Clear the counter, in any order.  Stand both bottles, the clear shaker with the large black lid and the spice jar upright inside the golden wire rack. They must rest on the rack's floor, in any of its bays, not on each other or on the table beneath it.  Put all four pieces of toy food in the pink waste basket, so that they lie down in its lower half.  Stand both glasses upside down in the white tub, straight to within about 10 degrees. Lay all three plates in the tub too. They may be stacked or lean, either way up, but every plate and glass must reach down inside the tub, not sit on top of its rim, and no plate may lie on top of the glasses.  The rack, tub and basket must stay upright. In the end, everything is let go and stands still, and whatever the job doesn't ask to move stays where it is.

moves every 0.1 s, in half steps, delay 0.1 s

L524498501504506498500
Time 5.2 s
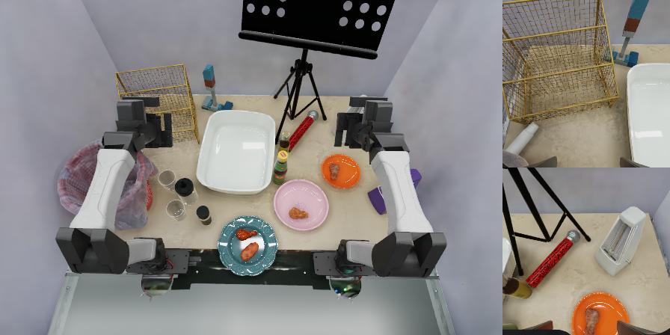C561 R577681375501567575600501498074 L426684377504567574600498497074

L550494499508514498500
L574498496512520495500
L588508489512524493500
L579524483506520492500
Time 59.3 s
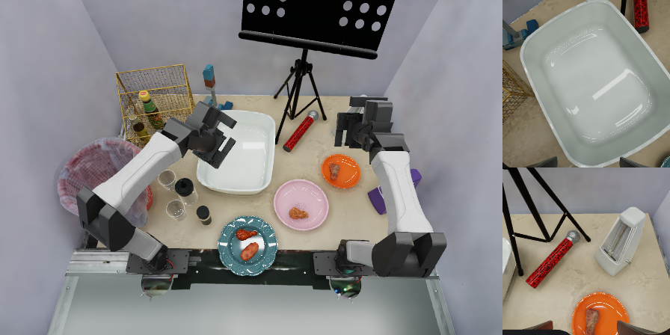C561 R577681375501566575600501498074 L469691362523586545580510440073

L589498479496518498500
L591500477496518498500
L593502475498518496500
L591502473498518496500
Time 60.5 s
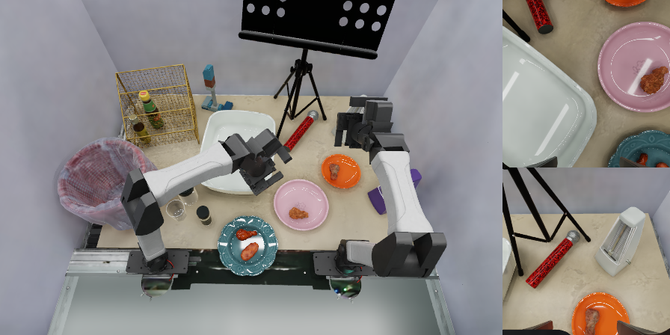C561 R577681375501566575600501498074 L503701344529592525552507415073

L592516457494520494500
L594522457494520494500
L594526459494522494500
L592528461494520492500
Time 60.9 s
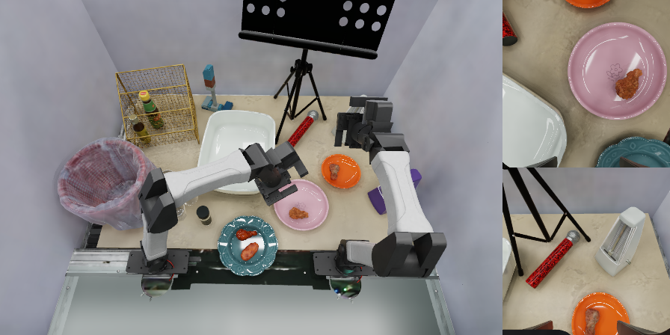C561 R577681375501566575600501498074 L514706337530594518542504409073

L586530465494518492500
L578528471496516492500
L571526478498514492500
L563522482498512492500
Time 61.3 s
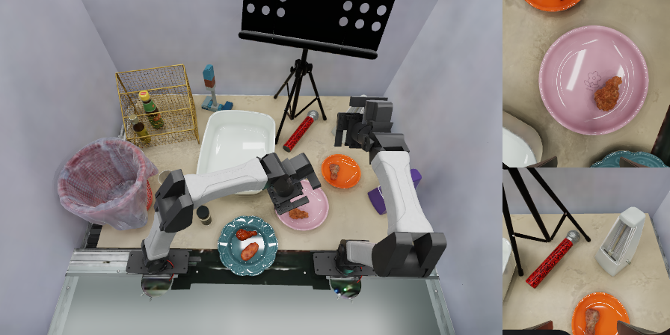C561 R577681375501566575600501498074 L522713332530595512534501406073

L551510487498508492500
L548508491499506490500
L546508495501504490500
L544512493500504492500
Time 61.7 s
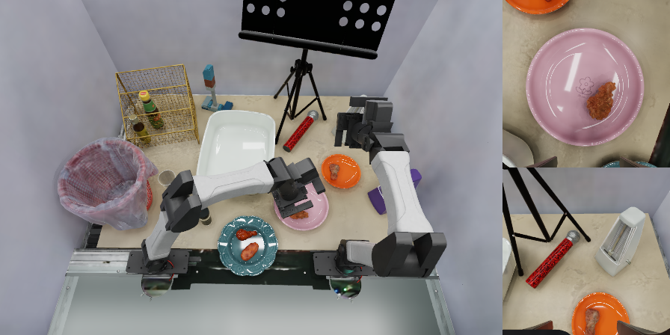C561 R577681375501566575600501498074 L525716331530595510531500405073

L538518492500504494500
L538518494500504494500
L538516492500504494500
L534520492498504496500
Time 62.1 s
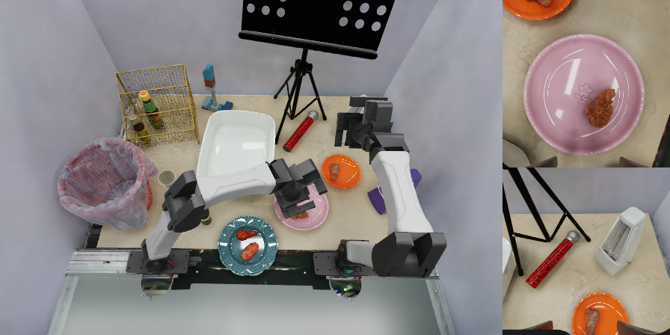C561 R577681375501566575600501498074 L528718331532594511531501405073

L531518490498504496500
L530512492500504494500
L530504492500504494500
L525504491500504496500
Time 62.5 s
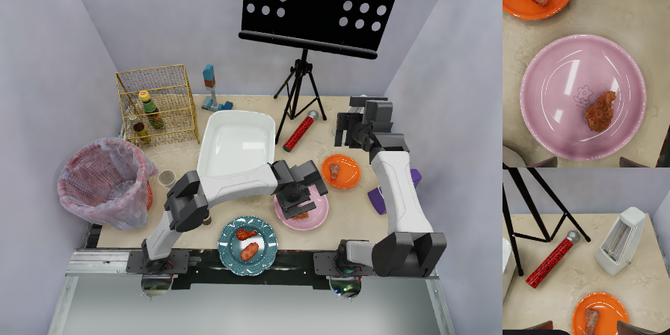C561 R577681375501566575600501498074 L529720332532594511531500405073

L523506489
L524506491
L524506491
L522506491
L524506491
L522506491
L524506491
L522506491
L524506491
L522506491
L522506491
L524506491
L524506491
L524506491
L524506491
L522506491
L522502493
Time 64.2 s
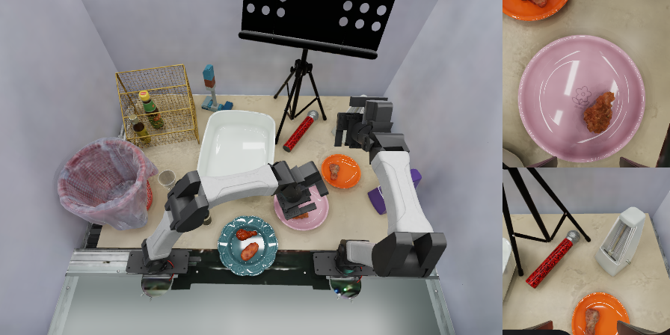C561 R577681375501566575600501498074 L529721331532594510530500405073

L518496497
L518492501500500494500
L518490501500500494500
L518490501500500494500
L516492501500500494500
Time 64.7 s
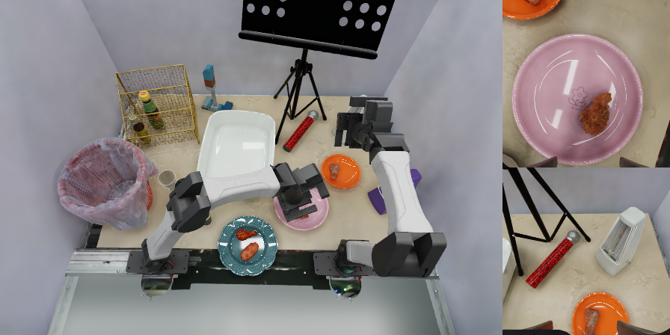C561 R577681375501566575600501498074 L530721330532594510529500404073

L514494501
L514494501
L526510503
L538524502500502494500
L546538501
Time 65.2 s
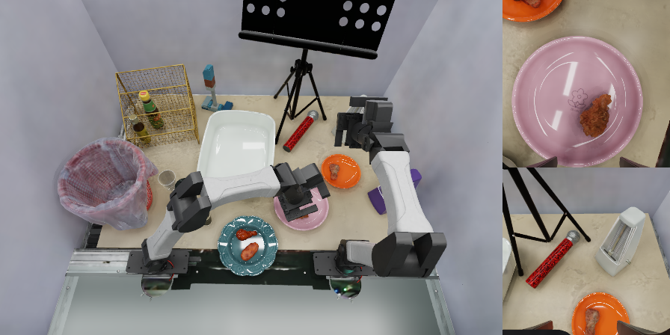C561 R577681375501566575600501498074 L531722330533594510529500404073

L544538497
L538524498498504496500
L530516498
L526512501500502494500
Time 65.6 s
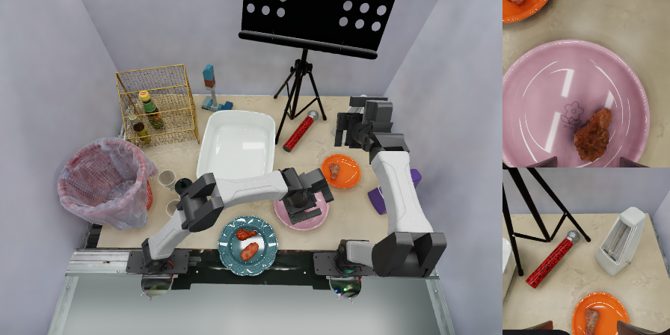C561 R577681375501566575600501498074 L535730330532595509528500404073

L522514501502500494500
L518512501
L512514499
L510518497
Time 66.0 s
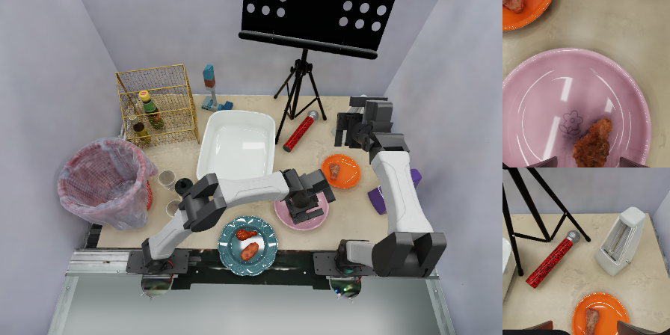C561 R577681375501566575600501498074 L538731331534594509527499404073

L508524498
L506528498
L502528496
L498524496
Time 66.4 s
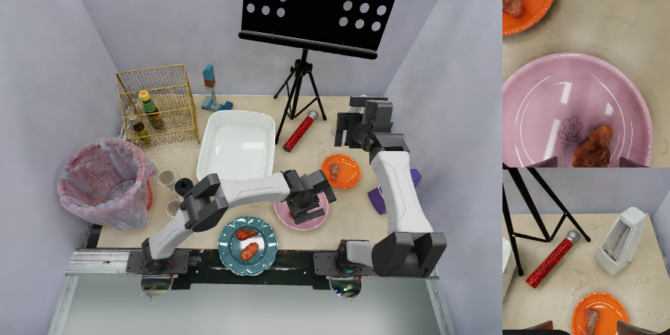C561 R577681375501566575600501498074 L539733331535593510527500404073

L498520494
L498516494
L498516496
L498516496
L498516496
L498516496
L498516496
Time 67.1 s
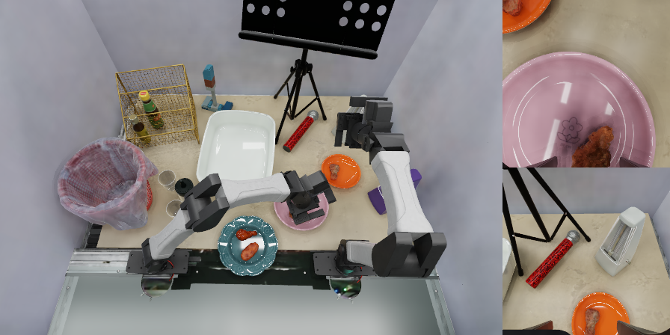C561 R577681375501566575600501498074 L539733331535593510527500404073

L498514494
L498508496
hold
hold
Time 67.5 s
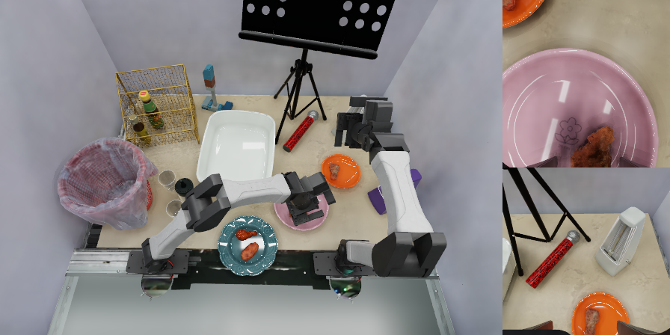C561 R577681375501566575600501498074 L539735331534593509527499404073

hold
L500502498498500500460
L500502498498500500460
L504478502500500498460
L508454504502500496460
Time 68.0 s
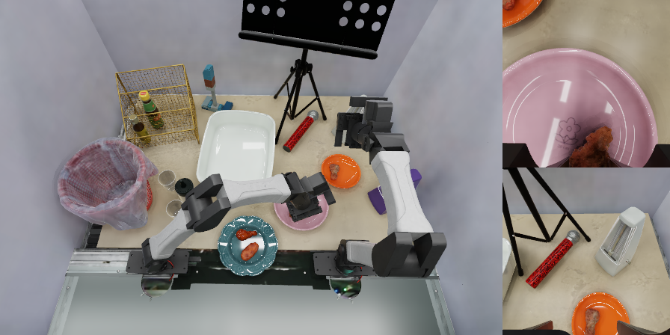C561 R577681375501566575600501498074 L539735331534594509527499404042

L498418504502498494460
L497382510503494490460
L473360520505488486490
L456340533509480479490
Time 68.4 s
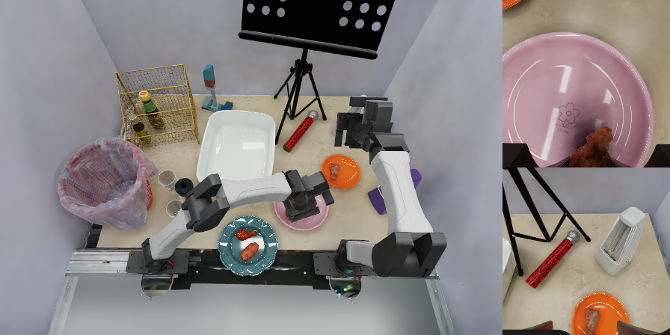C561 R577681375501566575600501498074 L534732329527596506527499404041

L470360530511482475490
L442382537509476481490
L414408539505472490490
L402420540504468494490
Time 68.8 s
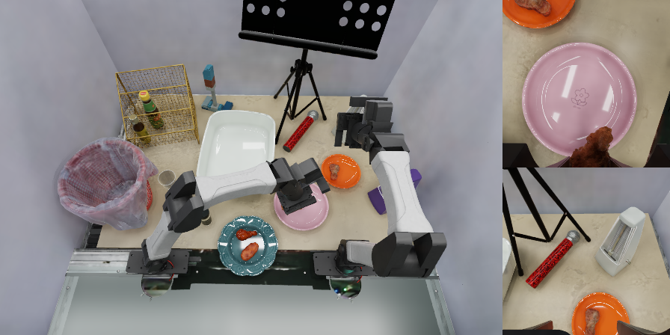C561 R577681375501566575600501498074 L528715331534593510533498406041

L408414539508468492490
L420414535509472489490
L420420531507474490490
L416426531508472492490
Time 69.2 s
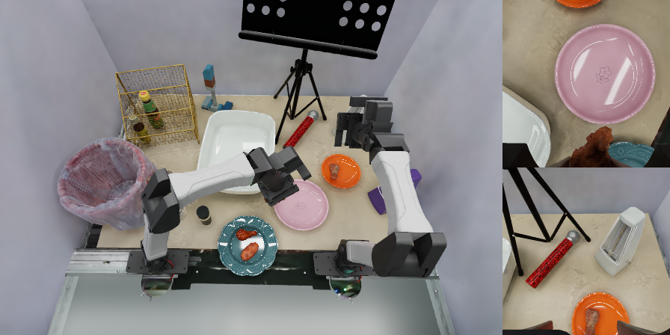C561 R577681375501566575600501498074 L514707335533593515545499411041

L414430531508472492490
L412432529510472491490
L409432527510472491490
L409434525510474491490
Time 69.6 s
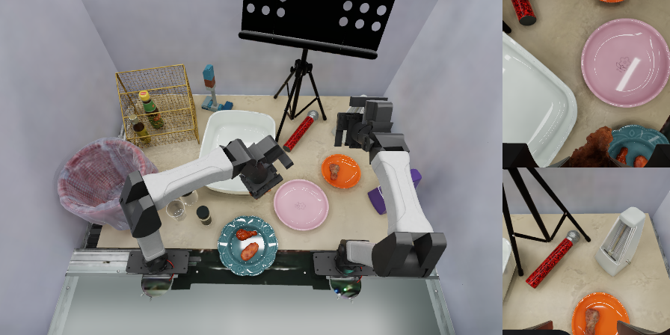C561 R577681375501566575600501498074 L502700338531593520556499417041

L411436523510474491490
L409438521510474491490
L409442521510474493490
L409442519510472493490
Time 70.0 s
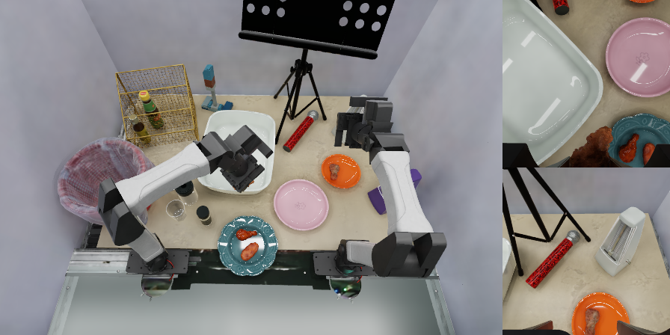C561 R577681375501566575600501498074 L489694341530592525565499424041

L407444517510472493490
L407446515510474491490
L407448513512474491490
L406450511512476493490
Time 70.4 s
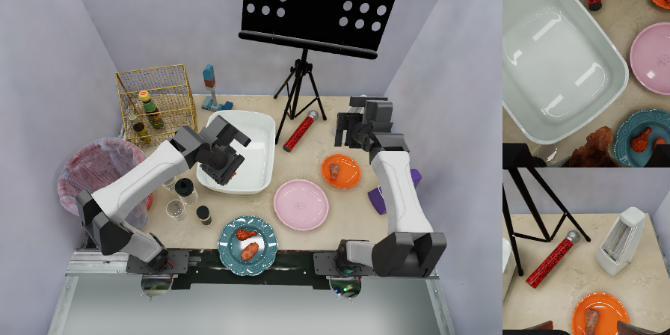C561 R577681375501566575600501498074 L475688344528591531575500434041

L408452507512478493490
L408452505512478495490
L406454503512478495490
L408454501512478495490
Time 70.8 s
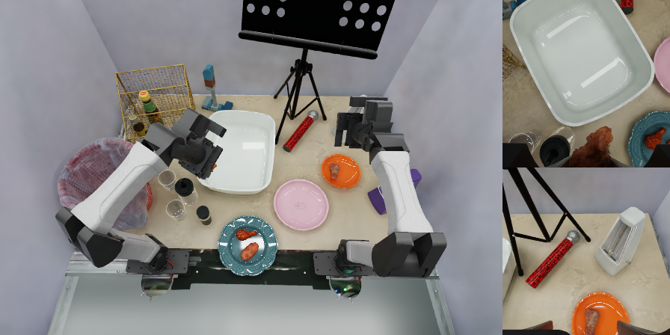C561 R577681375501566575600501498074 L461683346524590538584501445041

L408454501514478495490
L410454497514480493490
L414454497514480493490
L413454493514480495490
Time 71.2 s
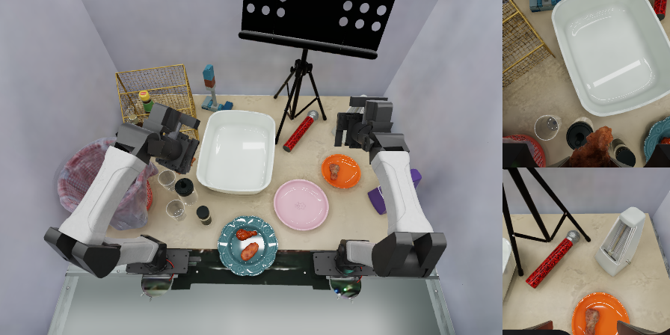C561 R577681375501566575600501498074 L448679347519588543590501457041

L415454493516480495490
L418448495520482495490
L417446493522482495490
L417444491522482497490
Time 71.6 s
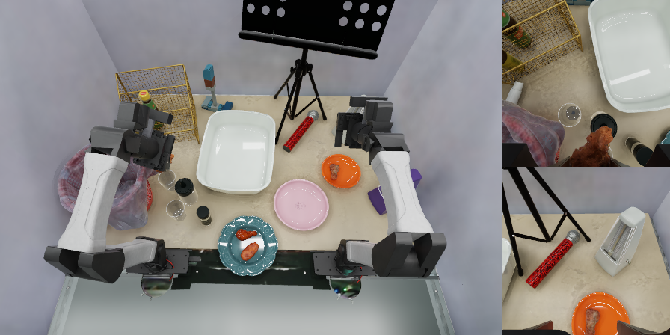C561 R577681375501566575600501498074 L433677347513587547596501471041

L419444491524482497490
L419446491524482499490
L419448489524480499490
L423450486524482501490
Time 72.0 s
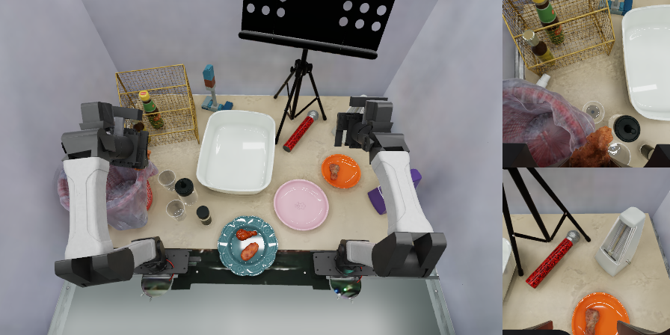C561 R577681375501566575600501498074 L416673347506584554599500488041

L423454486524482503490
L423456486524482503490
L423456488524482505490
L423468492524482505490
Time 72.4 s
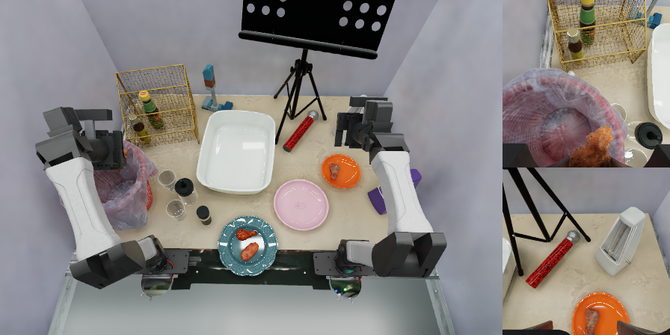C561 R577681375501566575600501498074 L402671345499581558600498504041

L422482494522482505490
L434494494516486503490
L459532492504494502490
L478558495496498502490
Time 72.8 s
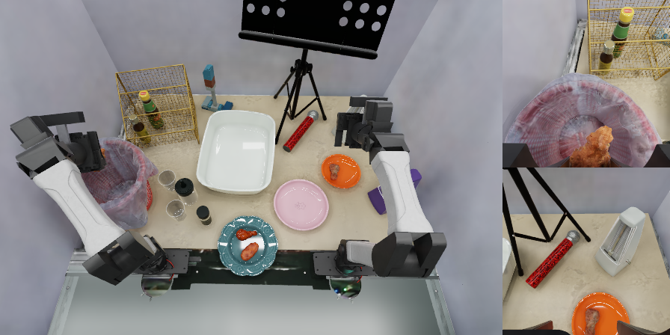C561 R577681375501566575600501498074 L389670345490575565599499516041

L487562491492500502490
L489562489490498505490
L487562489488498509490
L487566487487496511490
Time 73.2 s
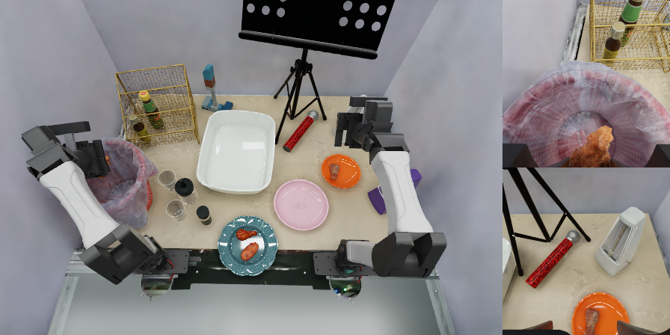C561 R577681375501566575600501498074 L387684345492579561599498516041

L489568487487498511490
L489568489489498511490
L489566487489498511490
L489568489491498511490
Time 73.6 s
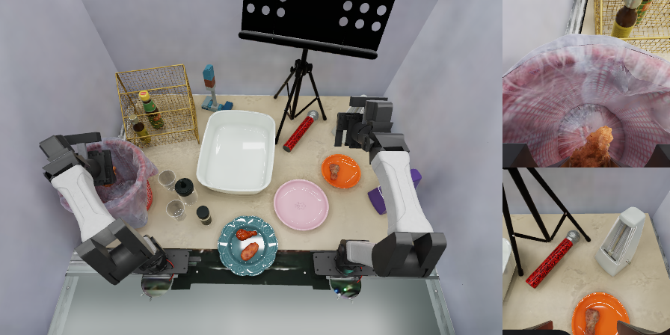C561 R577681375501566575600501498074 L385696345491583555599500516041

L487570491493498510490
L489572489494498508490
L489574489492498506490
L489574491492498506490
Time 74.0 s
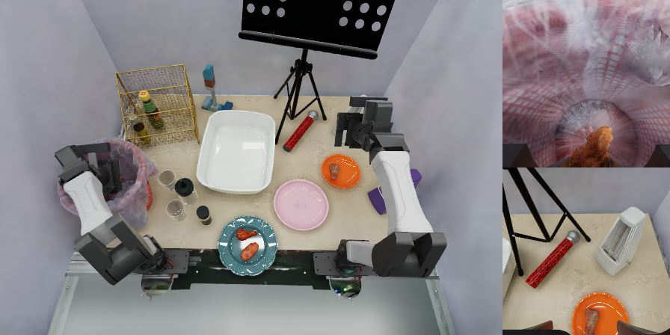C561 R577681375501566575600501498074 L384712344488585551598504517041

L490570493492500506490
L491546490494500506490
L492534492494500506490
L490528497498500508490
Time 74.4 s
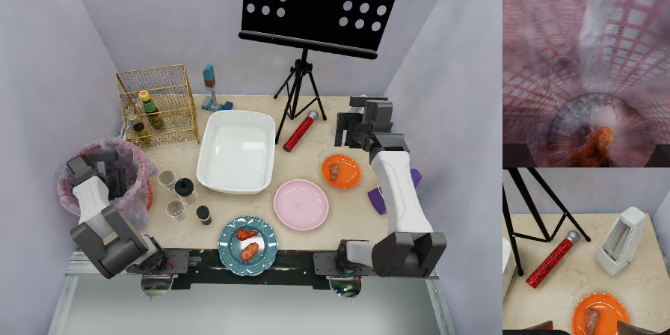C561 R577681375501566575600501498074 L383724343487587548598505517041

L490528497498500506490
L494526492496500504490
L492520496496500506490
L490514499498500506490
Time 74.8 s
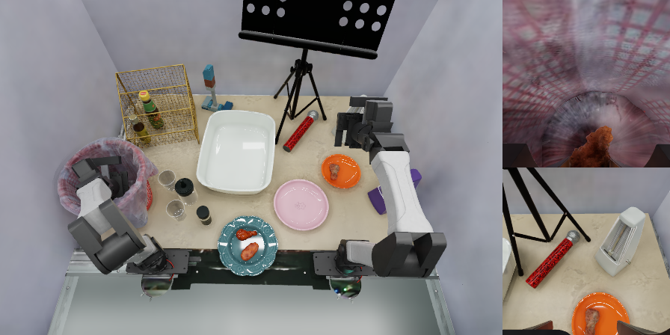C561 R577681375501566575600501498074 L383730343487587547598506516041

L492510496
L492510496
L492510498
L490508499
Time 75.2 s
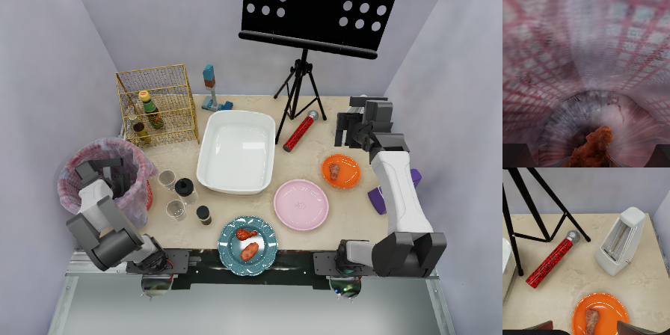C561 R577681375501566575600501498074 L383733343487587547598506516041

L492502496
L492496496
L490494499500498506490
L490492499500498506490
